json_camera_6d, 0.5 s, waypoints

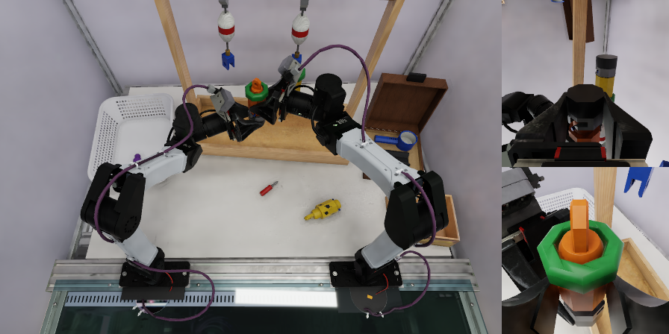R 15 -174 822, -92 -33 21, 39 -80 46, 44. L 12 -140 877, 93 -37 9, -36 -80 47, 46. Camera 948, -2 -50 -87
{"right": {"position": [0.015, -0.174, 0.822], "rotation": [-0.017, -0.507, -0.862, 0.390, -0.797, 0.461], "gripper": 0.044}, "left": {"position": [0.012, -0.140, 0.877], "rotation": [0.100, 0.472, 0.876, -0.364, -0.802, 0.473], "gripper": 0.046}}

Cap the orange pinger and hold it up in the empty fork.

{"right": {"position": [0.015, -0.175, 0.821], "rotation": [-0.015, -0.504, -0.864, 0.391, -0.798, 0.458], "gripper": 0.030}, "left": {"position": [0.011, -0.147, 0.862], "rotation": [0.108, 0.471, 0.875, -0.364, -0.800, 0.476], "gripper": 0.032}}
